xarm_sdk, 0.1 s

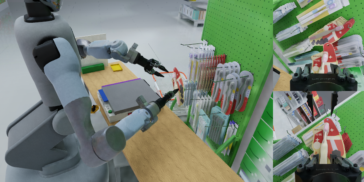R 578 -175 628, 94 33 7, 12 -54 83, 30. L 565 -73 691, 73 -52 -45, 13 -54 83, 50. Camera -36 -909 1229, 38 75 -54, 89 -45 0
right.set_servo_cartesian([577.9, -174.5, 627.8, 85.0, -33.3, 112.0])
right.set_gripper_position(248)
left.set_servo_cartesian([565.2, -72.5, 690.8, 118.4, -19.1, 44.7])
left.set_gripper_position(414)

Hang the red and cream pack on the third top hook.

right.set_servo_cartesian([577.4, -175.7, 626.3, 85.1, -33.2, 111.9])
right.set_gripper_position(0)
left.set_servo_cartesian([571.2, -76.4, 689.9, 118.1, -19.1, 44.9])
left.set_gripper_position(417)
